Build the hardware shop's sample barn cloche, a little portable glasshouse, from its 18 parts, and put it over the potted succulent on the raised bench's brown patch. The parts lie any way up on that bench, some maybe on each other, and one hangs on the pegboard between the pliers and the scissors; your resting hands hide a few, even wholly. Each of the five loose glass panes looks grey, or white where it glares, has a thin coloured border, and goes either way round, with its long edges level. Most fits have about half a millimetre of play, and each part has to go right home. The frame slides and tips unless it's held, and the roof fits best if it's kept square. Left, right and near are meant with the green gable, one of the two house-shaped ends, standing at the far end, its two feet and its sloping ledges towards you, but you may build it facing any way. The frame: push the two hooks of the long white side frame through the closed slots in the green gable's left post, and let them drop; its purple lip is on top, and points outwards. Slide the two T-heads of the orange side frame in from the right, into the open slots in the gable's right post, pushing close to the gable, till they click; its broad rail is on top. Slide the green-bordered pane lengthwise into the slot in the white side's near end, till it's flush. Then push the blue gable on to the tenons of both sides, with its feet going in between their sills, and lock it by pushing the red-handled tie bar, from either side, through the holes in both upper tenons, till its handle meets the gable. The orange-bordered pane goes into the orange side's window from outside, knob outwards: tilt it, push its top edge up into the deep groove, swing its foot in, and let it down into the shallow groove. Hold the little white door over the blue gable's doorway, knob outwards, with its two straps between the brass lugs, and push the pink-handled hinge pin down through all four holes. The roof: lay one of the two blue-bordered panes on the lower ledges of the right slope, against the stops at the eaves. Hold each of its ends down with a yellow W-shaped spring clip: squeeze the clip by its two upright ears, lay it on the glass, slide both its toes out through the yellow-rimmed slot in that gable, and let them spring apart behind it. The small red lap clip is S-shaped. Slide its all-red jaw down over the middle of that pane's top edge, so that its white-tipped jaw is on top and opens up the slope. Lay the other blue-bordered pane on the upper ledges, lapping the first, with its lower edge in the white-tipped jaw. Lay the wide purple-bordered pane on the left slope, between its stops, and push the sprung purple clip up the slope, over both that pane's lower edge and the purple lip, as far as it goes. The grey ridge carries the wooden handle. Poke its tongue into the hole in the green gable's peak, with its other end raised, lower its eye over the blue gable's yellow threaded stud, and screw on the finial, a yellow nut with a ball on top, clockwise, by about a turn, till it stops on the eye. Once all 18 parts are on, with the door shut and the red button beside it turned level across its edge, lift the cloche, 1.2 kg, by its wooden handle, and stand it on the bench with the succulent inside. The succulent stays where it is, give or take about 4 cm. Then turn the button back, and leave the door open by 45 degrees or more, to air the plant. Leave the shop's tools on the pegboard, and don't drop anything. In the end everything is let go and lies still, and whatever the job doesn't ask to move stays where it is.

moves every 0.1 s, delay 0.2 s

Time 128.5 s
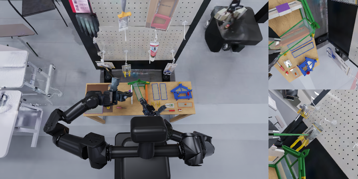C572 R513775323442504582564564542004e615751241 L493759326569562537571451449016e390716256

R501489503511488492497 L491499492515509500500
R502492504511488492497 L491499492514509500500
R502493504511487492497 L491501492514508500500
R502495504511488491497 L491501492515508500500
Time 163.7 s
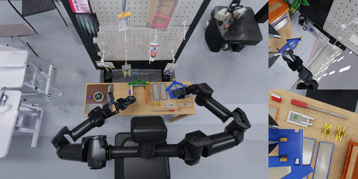C572 R588795332474596503471489595022e639708260 L501767321588510546542439433027e395734237

R479488496508493502490
R481490496508493502490
R474487496512490502490
R466487493513488502490
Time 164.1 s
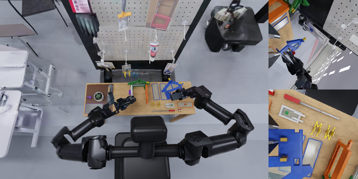C572 R580791332471595513463476590022e641706258 L501767321588510546542439433027e395734237

R467489493514488502490
R467490492514488502490
R467491491513488502490
R466493492513488502490 L506498502
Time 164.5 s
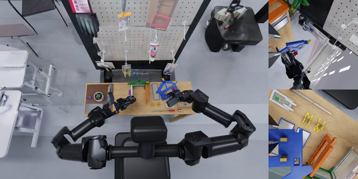C572 R567786330464589527450457575022e641705256 L501767321588510546542439433027e395734238

R466495492514488502490 L512496503
R466498492513488502490e497514498 L517496503
R468501492512489502490e496516499 L517498502
R479500495508494502490 L510499502
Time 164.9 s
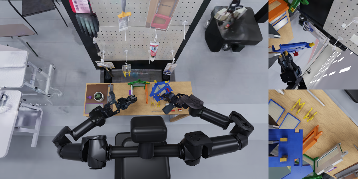C572 R554784327456581538440442555022e641707255 L505766322588510547542439433027e397736239

R483501495506495501490 L507501502
R483501496507494501490 L507502502
R482502494506494502490 L508502502
R486502496505495501490 L506501502
